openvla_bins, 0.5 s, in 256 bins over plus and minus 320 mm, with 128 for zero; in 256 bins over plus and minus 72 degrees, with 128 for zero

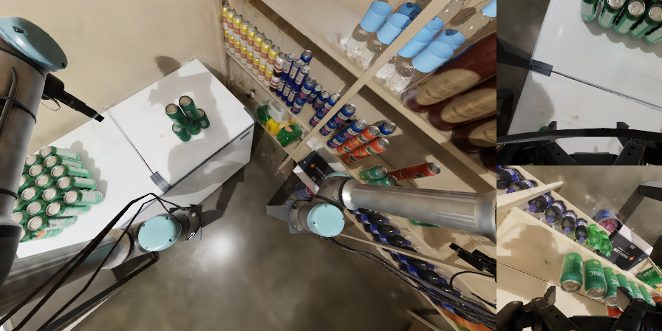R 884 339 573, 12 -30 95, -96 -27 4, 88. L -576 -190 516, -3 27 96, -87 -48 11, 87. Camera 768, 3 -27 -96

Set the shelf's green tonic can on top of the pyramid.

139 125 152 129 126 122 255 128 128 128 128 128 128 254
